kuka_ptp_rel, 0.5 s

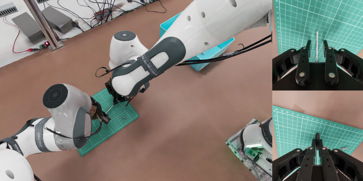R joints 30 35 8 -112 18 151 93, 484 -115 31, -8 25 -97, -95 -31 0, 9. L joints -55 43 6 -101 -26 156 -139, 458 -33 31, 9 -26 -96, 94 33 -1, 28. Camera 153 -4 764, 39 -26 -88, -55 -84 0

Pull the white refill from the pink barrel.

R: GRIP(0.2)
L: PTP_REL {A1 0.10, A2 0.94, A3 -0.17, A4 0.42, A5 -0.24, A6 0.43, A7 0.19}
L: GRIP(27.9)
